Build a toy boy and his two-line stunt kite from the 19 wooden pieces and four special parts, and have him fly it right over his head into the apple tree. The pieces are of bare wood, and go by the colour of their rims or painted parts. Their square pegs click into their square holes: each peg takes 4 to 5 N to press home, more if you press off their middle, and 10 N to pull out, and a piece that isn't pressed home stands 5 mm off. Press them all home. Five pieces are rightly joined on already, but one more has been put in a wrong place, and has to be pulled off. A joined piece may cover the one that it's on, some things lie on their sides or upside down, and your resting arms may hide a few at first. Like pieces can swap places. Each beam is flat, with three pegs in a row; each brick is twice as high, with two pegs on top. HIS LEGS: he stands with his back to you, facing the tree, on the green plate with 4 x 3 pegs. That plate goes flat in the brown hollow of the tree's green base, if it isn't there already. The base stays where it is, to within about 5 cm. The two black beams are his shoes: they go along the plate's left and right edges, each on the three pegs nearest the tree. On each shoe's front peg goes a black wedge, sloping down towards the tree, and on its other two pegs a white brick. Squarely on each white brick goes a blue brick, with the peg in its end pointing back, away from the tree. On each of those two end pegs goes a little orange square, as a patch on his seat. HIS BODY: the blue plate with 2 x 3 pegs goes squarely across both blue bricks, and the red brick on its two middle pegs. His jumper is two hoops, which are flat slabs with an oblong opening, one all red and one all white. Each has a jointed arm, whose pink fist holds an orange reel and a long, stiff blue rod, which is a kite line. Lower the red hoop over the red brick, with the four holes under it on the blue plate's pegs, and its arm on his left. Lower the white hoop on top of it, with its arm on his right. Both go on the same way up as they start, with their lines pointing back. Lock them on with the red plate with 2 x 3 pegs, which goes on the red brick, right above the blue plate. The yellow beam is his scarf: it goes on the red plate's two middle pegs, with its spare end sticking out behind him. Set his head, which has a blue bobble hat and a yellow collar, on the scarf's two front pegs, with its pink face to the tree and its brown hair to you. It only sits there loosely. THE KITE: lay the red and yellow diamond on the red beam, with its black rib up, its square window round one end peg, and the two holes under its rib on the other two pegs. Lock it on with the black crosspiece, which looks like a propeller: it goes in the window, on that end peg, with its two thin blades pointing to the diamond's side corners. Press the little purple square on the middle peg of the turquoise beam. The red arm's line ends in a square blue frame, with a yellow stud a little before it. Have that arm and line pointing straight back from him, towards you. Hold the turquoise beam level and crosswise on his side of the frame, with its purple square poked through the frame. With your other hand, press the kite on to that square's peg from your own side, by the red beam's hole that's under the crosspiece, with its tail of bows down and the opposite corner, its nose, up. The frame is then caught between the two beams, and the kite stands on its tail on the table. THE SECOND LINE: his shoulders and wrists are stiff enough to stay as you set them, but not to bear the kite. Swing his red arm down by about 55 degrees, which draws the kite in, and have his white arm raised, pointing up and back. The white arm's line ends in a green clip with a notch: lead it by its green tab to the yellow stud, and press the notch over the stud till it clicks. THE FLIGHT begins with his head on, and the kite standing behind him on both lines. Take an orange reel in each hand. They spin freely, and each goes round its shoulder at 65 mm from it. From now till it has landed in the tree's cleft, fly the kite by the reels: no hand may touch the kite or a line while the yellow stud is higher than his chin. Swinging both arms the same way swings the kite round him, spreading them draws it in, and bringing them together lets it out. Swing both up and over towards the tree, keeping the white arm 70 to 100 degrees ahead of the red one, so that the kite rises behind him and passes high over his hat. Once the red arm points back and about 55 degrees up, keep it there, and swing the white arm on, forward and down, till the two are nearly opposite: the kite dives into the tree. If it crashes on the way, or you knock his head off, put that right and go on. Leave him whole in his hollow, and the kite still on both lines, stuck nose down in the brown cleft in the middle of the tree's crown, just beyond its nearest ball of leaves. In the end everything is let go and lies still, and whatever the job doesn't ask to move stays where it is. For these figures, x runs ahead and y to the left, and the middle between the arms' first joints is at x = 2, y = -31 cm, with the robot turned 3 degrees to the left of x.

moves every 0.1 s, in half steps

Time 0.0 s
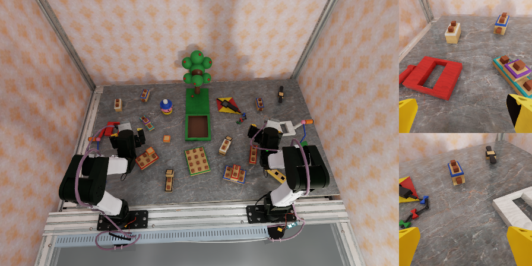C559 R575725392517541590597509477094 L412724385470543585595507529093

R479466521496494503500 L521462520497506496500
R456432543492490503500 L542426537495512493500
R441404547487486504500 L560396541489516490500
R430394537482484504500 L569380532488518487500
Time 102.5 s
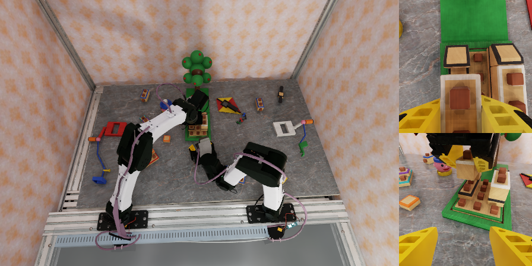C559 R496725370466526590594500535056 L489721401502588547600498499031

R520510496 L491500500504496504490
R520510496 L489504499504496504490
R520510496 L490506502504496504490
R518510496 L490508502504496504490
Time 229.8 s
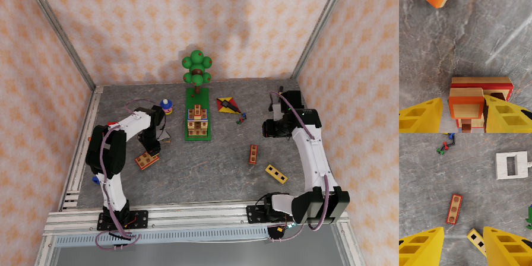C559 R569688364498592540600500504042 L439735366484598491561502421036

L500498500501500498460
L502496501501500498470
L502496501501500498470
L502498501501500498470
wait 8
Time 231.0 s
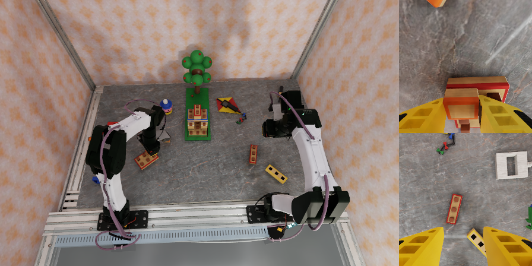C559 R569688364498592540600500504042 L439735366484598491561502421031

R491488500509502500540 L502480505504500500490
R480478499517504502540 L504462509509498500490
R473466500526506502524 L506446514512498499490
R468458502530508502500 L509430518516498499490
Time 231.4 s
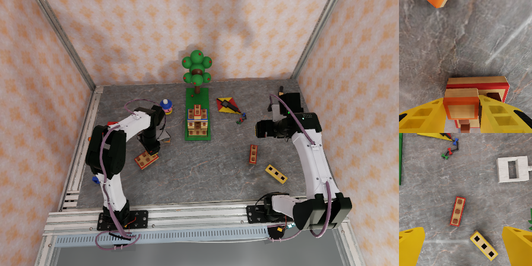C559 R567686364497589546600501504084 L439734366485598492561503421031

R463450506536514504500 L518412527528494498490
R457448510540518509500 L525400530538488501490
R455444509544522515500 L528398529543482504490
R458438508546524521500 L535400529547480504490
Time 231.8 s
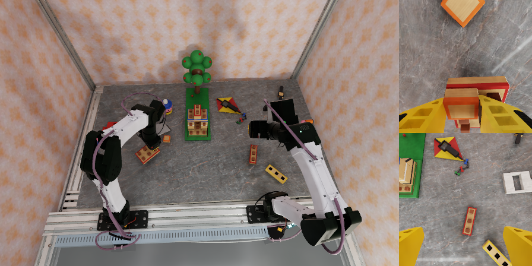C559 R558679362494579561600505502085 L442724370485599505564514425031

R462434508545524527500 L536400531549478500490
R463432506543524530500 L535396538555474496490
R466432501541522534500 L536392540557472493490
R467432499539522538500 L538390541561472490490
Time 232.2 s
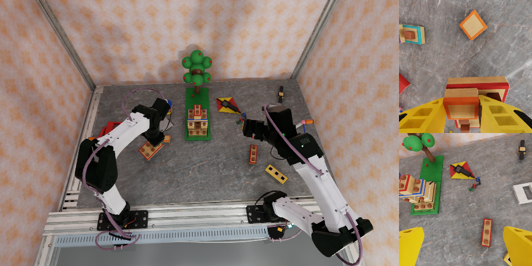C559 R551671361488565575598519499085 L446715371484596522570527434031

R471432495538520541500 L543398544561472486490
R474432494537520543500 L546406547561472481490
R476432490535518546500 L550420552560470478490
R479432488531516549500 L556432554561470477490
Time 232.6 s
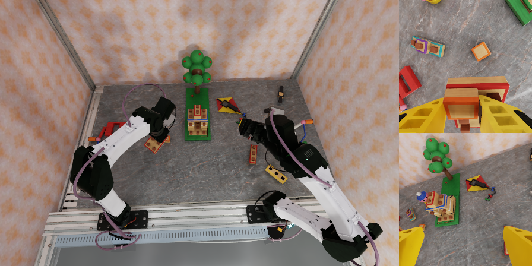C559 R546664357480550584593537500085 L452707375486590540578535449031

R482432487529516550500 L558440554560470474490
R485432486528514552500 L558442549559470471490
R487436482524512555500 L557434546560470465490
R491438482522512555500 L560426546560470461490
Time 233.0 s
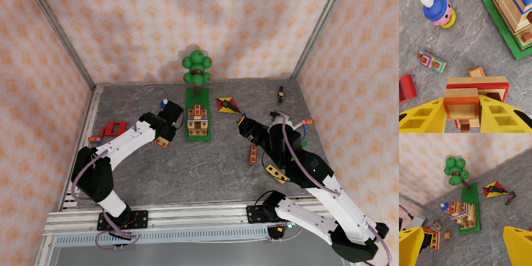C559 R542656353472535590582557503085 L460706379488583555586536464031

R496438480519510556500 L560418541559470458490
R497440479516510557500 L564416538560470456490
R502442479514508556500 L560414532557470453490
R499448479512506557500 L557414529555472452490
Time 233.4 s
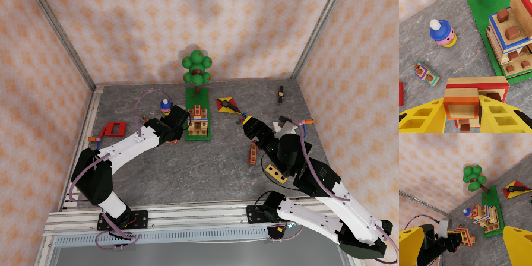C559 R541649348465520591565576508085 L468702382493573568593529479031

R494456486509506558500 L555410525555472447490
R484460492507504557500 L555406520554472444490
R462480505504504551500 L552406517551474447490
R443494516501504547500 L547406514548476448490
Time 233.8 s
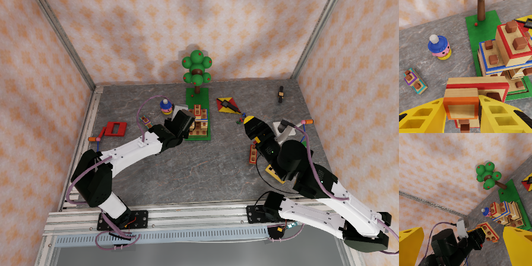C559 R537647347460510591546588510085 L475698383498562579598515491031

R432504520499504542500 L538408512545478451490
R423514520498502539500 L534412508539480453490
R421518514496502538500 L533412505539482453490
R424520509497500541500 L533412501537482452490
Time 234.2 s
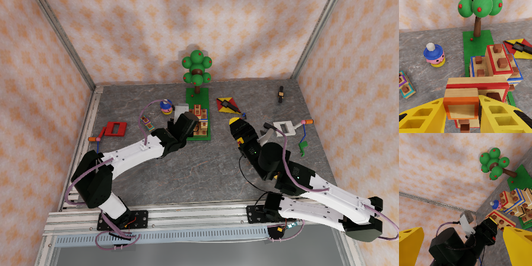C559 R526653349458508590536593508085 L479695383500554584600504497031

R450502506498502535500 L526418502534484459490
R453508501498502539500 L527416500533484456490
R450512493496500543500 L526414497535484453490
R444524488495498542500 L527416495533486452490
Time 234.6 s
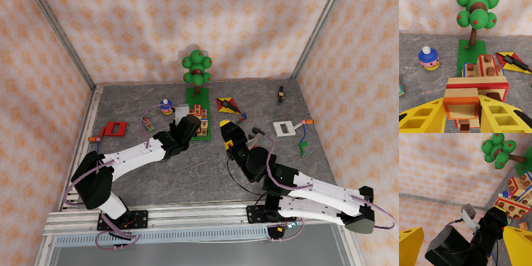C559 R516659349455504589521598506085 L483692382503547588600491502031

R462512492496500531500 L530410490536484446490
R484492496498504526500 L533404487537482440490
R498480499501506521500 L533402483537482434490
R501482498502504514500 L530400479537482429490
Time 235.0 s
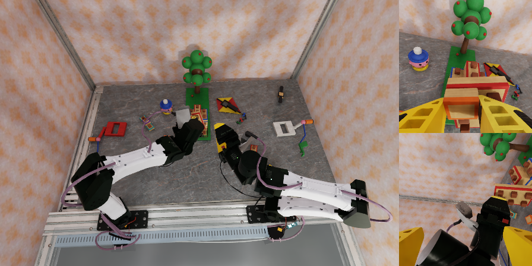C559 R512662349455502589513599504085 L488689380506538592596473505031

R499490497502504510500 L524400478536482428490
R499494497501502507500 L523400476535482426490
R499496497 L521400475533482425490
R497496496 L519402471533484425490
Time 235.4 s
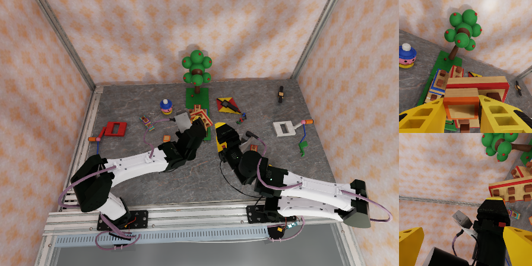C559 R512661349455501589511599505085 L492685377509529595589454506031

R497498496 L513404469531484424490
R497498496 L510406467529486423490
R497498496 L506406465526486421490
R497498496 L504406464526486421490
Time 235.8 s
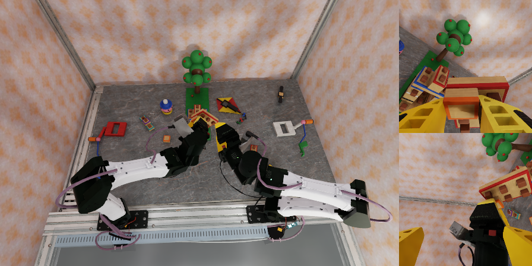C559 R512661349455501589511599505085 L495679372510517598572431505031

R497498496 L502410461524488420490
L500416460521488421490
L496420458520490420490
L494420459520490420490
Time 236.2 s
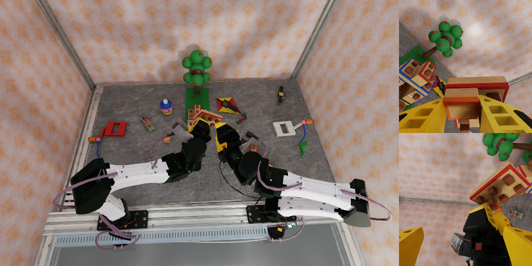C559 R512660348455500590509599505085 L497675367510509599552415502031

L490424457518492419490
L487426458517492421490
L487432467512494435490
L488438470511494438490
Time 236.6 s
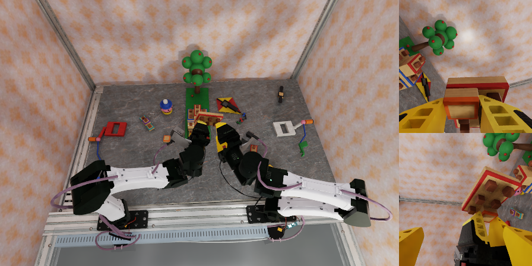C559 R512660348456499590509600505085 L497672363509502600530405499031

L490446470509496442490
L491454469510496445490
L492458467508498448490
L493458470508498448490
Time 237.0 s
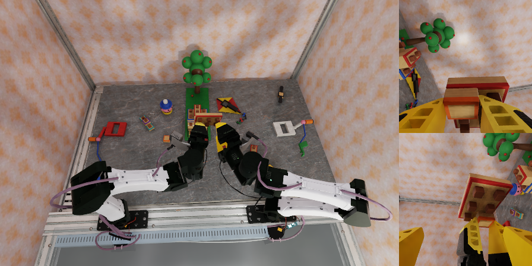C559 R512660348456499590509600505085 L497670360508499600515401498031

L493460470508498448490
L493462474505498453490
L495466479505498462490
L494468486504498470490
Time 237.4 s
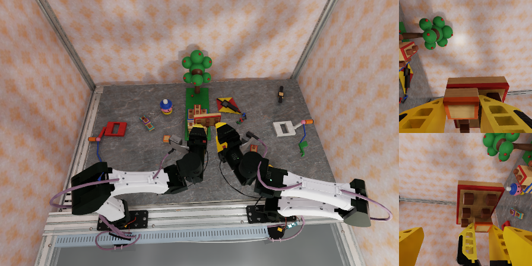C559 R512660348456499590509600505085 L497669358507497600504400497031

L496468487504500475490
L497472487504500479490
L497472487504500479490
L499472488504500482490
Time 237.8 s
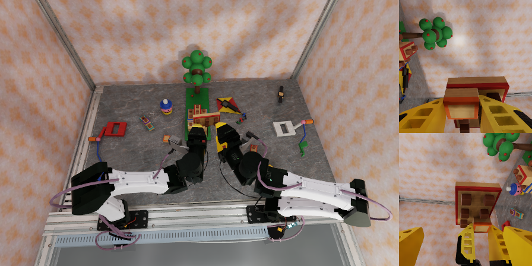C559 R512660348456499590509600505085 L497669358506497600501400496031

L499472488504502482490
L500472487504502482490
L500474487504502484490
L500474487504502484490
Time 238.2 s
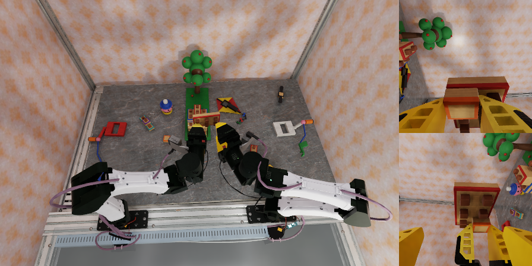C559 R512660348456499590509600505085 L496669358506496600500400496031

L500474487504502484490
L500474487504502484490
L500474487504502484490
L500474487504502484490
L498474490504502484490
L496478496502500487490
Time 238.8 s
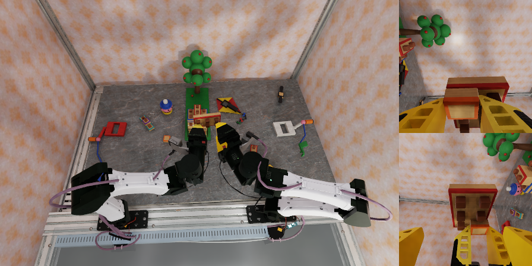C559 R512660348456499590509600505085 L497667356507495600497400495031

L495482497503500490490
L496486498501500494490
L498488499
L498488499
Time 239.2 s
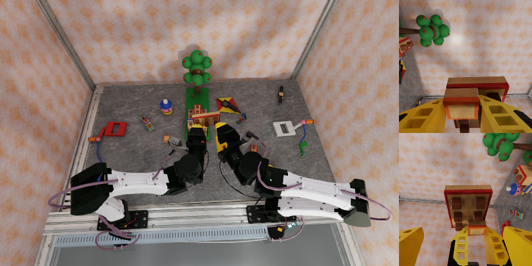C559 R512660348456499590509600505085 L497667356506495600494400495031

L498490499
L498490499
L498488499
L498490499
L498490499
L498490499
L498490499
L498490499
L500490500
L500494500
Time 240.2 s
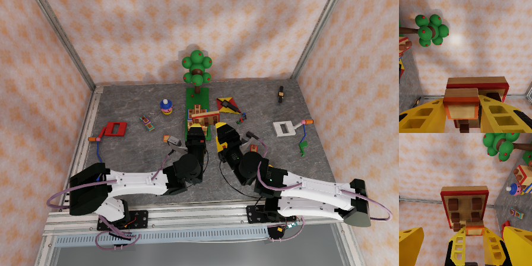C559 R512660348456499590509600505085 L496666356506494600493400495031

L503496499
L503496499
L503496499
L503496499
L503496499
L502496501
hold
L502496501
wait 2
R494500508
R488502514503498499500
R487500518 L502496501
R490496515 L502496501
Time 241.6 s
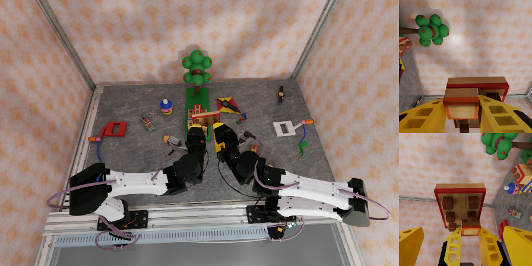C559 R511662349455501589511599504085 L496666356506495600493400495031

R493488514504498504500 L502496501
R492484516506498505500
R493482519507498508500
R490482520508498506500
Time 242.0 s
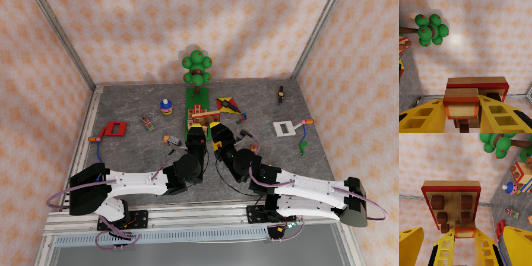C559 R508664351454502589513599504085 L497666356506495600493400495031

R493480514507498508500
R497480510507498508500
R501478507505498507500
R503480508505500507500
